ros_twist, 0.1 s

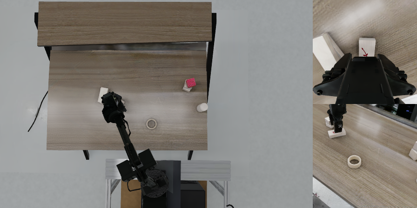R 290 154 39, -1 0 -100, -49 -87 0, 46. Camera 214 -6 1150, 7 0 -100, 1 -100 0

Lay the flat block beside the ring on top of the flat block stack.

twist: {linear: {x: 0.001, y: 0.003, z: -0.015}, angular: {x: 0.00, y: 0.00, z: 0.00}}
gripper: {position: 0.046}
